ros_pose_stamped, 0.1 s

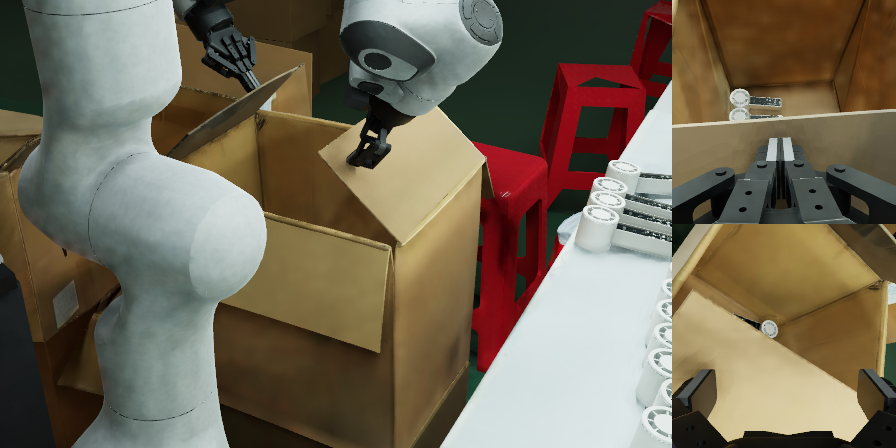R 477 -102 234, 13 73 -68, 61 48 63, 85. L 524 213 221, 15 -63 -76, -97 -24 0, 1. Camera -314 -893 688, 60 64 -48, 73 -69 0
right_pose: {position: {x: 0.4766, y: -0.1020, z: 0.2336}, orientation: {x: -0.325, y: -0.856, z: -0.395, w: 0.075}}
right_gripper: {position: 0.0850}
left_pose: {position: {x: 0.5241, y: 0.2127, z: 0.2209}, orientation: {x: 0.739, y: -0.579, z: 0.270, w: 0.213}}
left_gripper: {position: 0.0012}

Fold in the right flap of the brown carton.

right_pose: {position: {x: 0.4749, y: -0.0859, z: 0.2100}, orientation: {x: -0.342, y: -0.854, z: -0.384, w: 0.080}}
right_gripper: {position: 0.0846}
left_pose: {position: {x: 0.5342, y: 0.1903, z: 0.1945}, orientation: {x: 0.746, y: -0.580, z: 0.257, w: 0.203}}
left_gripper: {position: 0.0002}
